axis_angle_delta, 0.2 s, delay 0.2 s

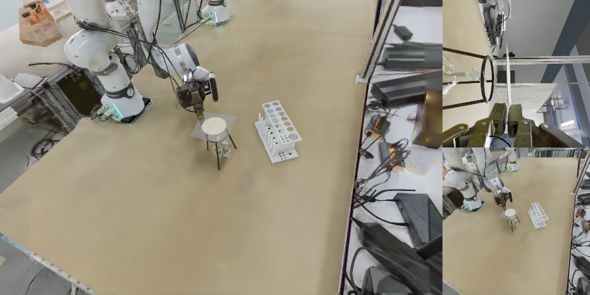R 476 -93 159, 60 -80 0, 0 0 100, 2. Camera 858 -601 713, -35 56 -75, 90 41 -12

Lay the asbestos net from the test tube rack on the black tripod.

position: 0.0 -0.2 -2.7; rotation: -0.71 -0.64 -0.28 0.1; gripper: 0.0
